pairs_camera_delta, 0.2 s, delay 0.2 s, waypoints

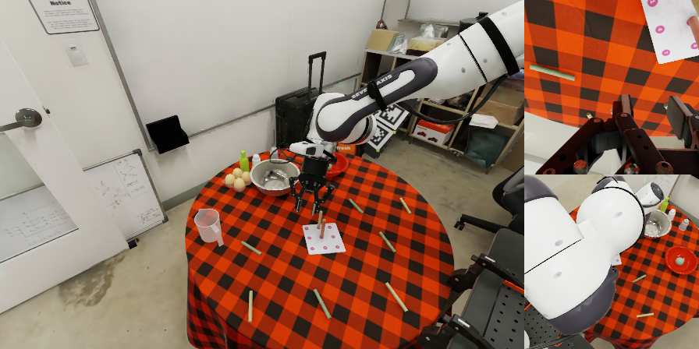R 134 107 774, -16 97 20, 95 21 -25, 40. Camera 709, -4 -78 -62

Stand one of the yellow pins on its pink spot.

position x=-43 y=+43 z=-71 rotation rx=+29.9 ry=+2.1 rz=-9.1 grip=+1
